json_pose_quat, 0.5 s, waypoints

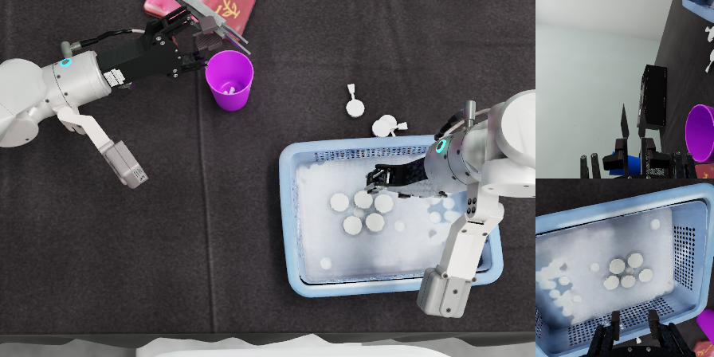R 312 -158 100, 9 22 -97, 7 97 23, 34. L 493 65 150, 36 -93 7, -12 -12 -98, 27. Camera 132 8 846, 25 -2 -97, 0 -100 2
{"right": {"position": [0.312, -0.158, 0.100], "rotation": [0.041, 0.041, 0.992, 0.113], "gripper": 0.034}, "left": {"position": [0.493, 0.065, 0.150], "rotation": [0.075, -0.177, 0.659, -0.727], "gripper": 0.027}}

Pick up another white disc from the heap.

{"right": {"position": [0.414, -0.141, 0.091], "rotation": [0.013, -0.024, 0.999, 0.043], "gripper": 0.033}, "left": {"rotation": [0.075, -0.176, 0.659, -0.727], "gripper": 0.025}}
